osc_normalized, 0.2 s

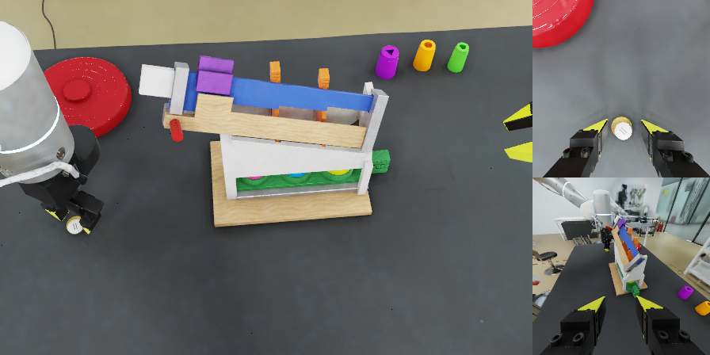R 592 -274 225, 18 77 -61, 97 -23 0, 38. L 624 331 21, 0 0 -100, -48 -88 0, 46. Camera 182 68 842, 52 -3 -85, -7 -100 0

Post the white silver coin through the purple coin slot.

[0.000, 0.000, 0.000, 0.000, 0.000, 0.000, 0.10, -0.003, 0.001, -0.021, 0.000, 0.000, 0.000, -0.01]
